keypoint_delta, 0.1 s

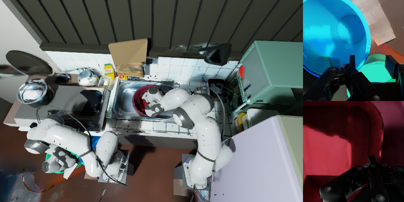R 8 1253 572, -2 100 4, 24 4 -97, 3. L -681 1459 115, 14 98 13, -54 19 -82, 56. Camera 1225, 0 89 46, 100 0 0

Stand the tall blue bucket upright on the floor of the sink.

R500455498501501496499501505 L500589498501500516494496509
